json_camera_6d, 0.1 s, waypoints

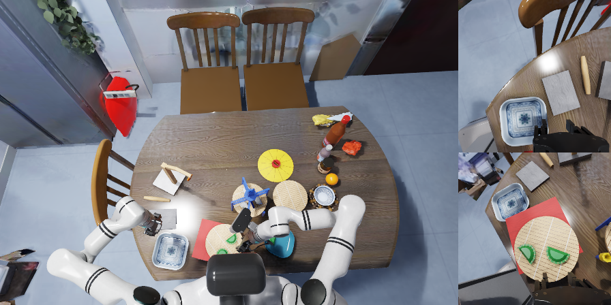R 51 369 1093, -32 46 83, 51 -65 56, 42. L -296 306 1110, 2 41 91, 28 -88 39, 42. Camera 1302, -2 -41 -91
{"right": {"position": [0.051, 0.369, 1.093], "rotation": [-0.797, -0.603, 0.030, 0.512, -0.648, 0.564], "gripper": 0.042}, "left": {"position": [-0.296, 0.306, 1.110], "rotation": [-0.961, -0.244, 0.134, 0.277, -0.877, 0.392], "gripper": 0.042}}

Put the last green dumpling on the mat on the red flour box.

{"right": {"position": [0.070, 0.362, 1.096], "rotation": [-0.721, -0.677, 0.148, 0.633, -0.555, 0.539], "gripper": 0.042}, "left": {"position": [-0.296, 0.305, 1.110], "rotation": [-0.963, -0.238, 0.123, 0.267, -0.879, 0.394], "gripper": 0.042}}
